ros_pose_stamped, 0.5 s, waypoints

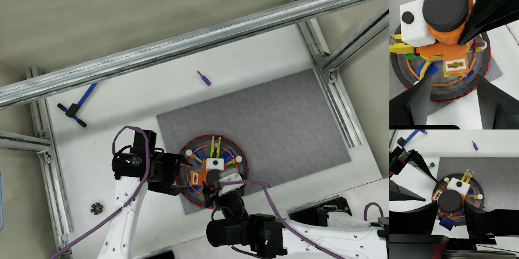R 218 12 159, 87 13 -48, 10 -99 -9, 63. L 253 93 141, -18 -40 -90, -89 45 -2, 63. Camera 233 70 956, 18 -5 -98, -28 -96 0
right_pose: {position: {x: 0.2176, y: 0.0120, z: 0.1587}, orientation: {x: -0.860, y: -0.023, z: -0.505, w: 0.064}}
right_gripper: {position: 0.0627}
left_pose: {position: {x: 0.2533, y: 0.0935, z: 0.1413}, orientation: {x: 0.510, y: -0.830, z: 0.128, w: 0.188}}
left_gripper: {position: 0.0632}

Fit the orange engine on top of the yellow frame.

right_pose: {position: {x: 0.2135, y: 0.0151, z: 0.1470}, orientation: {x: -0.820, y: -0.035, z: -0.570, w: 0.039}}
right_gripper: {position: 0.0221}
left_pose: {position: {x: 0.2534, y: 0.0932, z: 0.1415}, orientation: {x: 0.510, y: -0.829, z: 0.129, w: 0.189}}
left_gripper: {position: 0.0629}
